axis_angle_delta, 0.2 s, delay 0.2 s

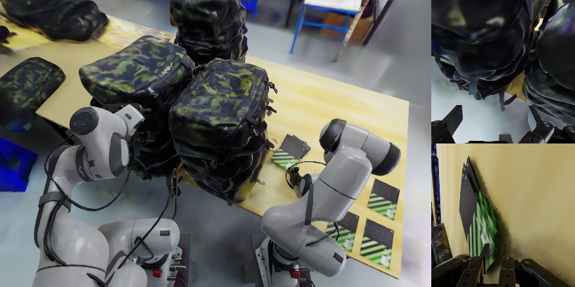R 448 -414 30, 82 4 -58, -58 -2 -82, 19. L 345 298 520, 44 -3 -90, 0 -100 3, 88. Camera -126 1 1250, 53 1 -85, 1 -100 -1

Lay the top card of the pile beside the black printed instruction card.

right position: -0.6 -3.5 2.3; rotation: -0.01 -0.03 1.00 8.0; gripper: 0.0
left gripper: 8.8
